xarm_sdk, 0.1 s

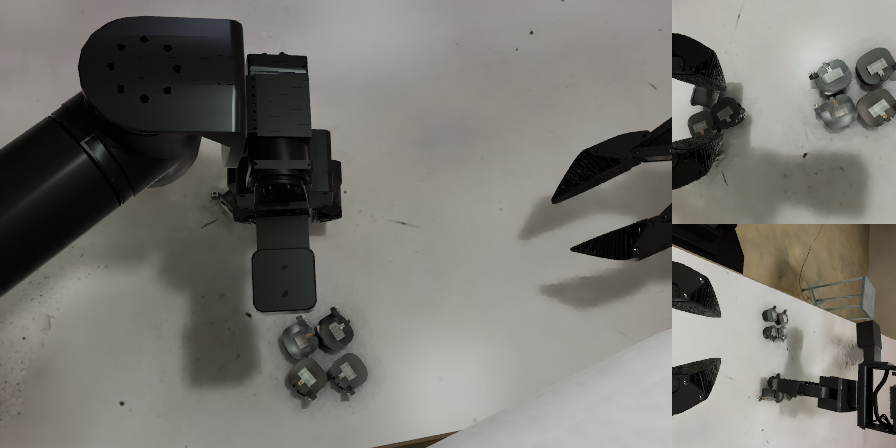R 335 -191 148, -7 81 -58, 100 9 0, 41. L 422 47 41, 5 2 -100, 14 99 2, 43. Camera 149 51 827, 31 -6 -95, -19 -98 0
right.set_servo_cartesian([334.6, -190.6, 147.8, 179.6, -54.6, 95.7])
right.set_gripper_position(381)
left.set_servo_cartesian([421.8, 47.5, 40.7, 178.6, 2.8, 171.7])
left.set_gripper_position(399)

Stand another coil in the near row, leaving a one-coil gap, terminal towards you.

right.set_servo_cartesian([334.6, -190.5, 147.7, 179.6, -54.6, 95.7])
right.set_gripper_position(380)
left.set_servo_cartesian([420.0, 48.2, 30.0, 178.5, 2.4, 171.9])
left.set_gripper_position(409)
